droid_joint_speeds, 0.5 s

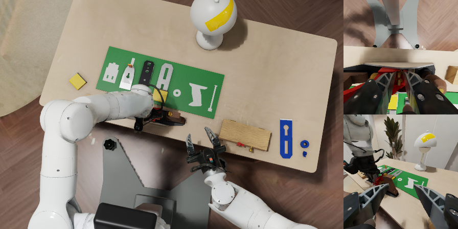R joints -5 -12 -51 -130 57 -25 -33, 371 -141 151, 82 48 -31, 50 -86 0, 66. L joints -18 -84 62 -85 -4 -24 -29, 419 76 32, 0 0 -100, -1 100 0, 15. Camera 163 -93 1413, 20 5 -98, 20 -98 -1

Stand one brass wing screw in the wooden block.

[0.00, 0.00, 0.00, 0.00, 0.00, 0.00, 0.00, 0.20, 0.00, -0.01, 0.00, 0.01, 0.00, -0.01, 0.00, 1.00]
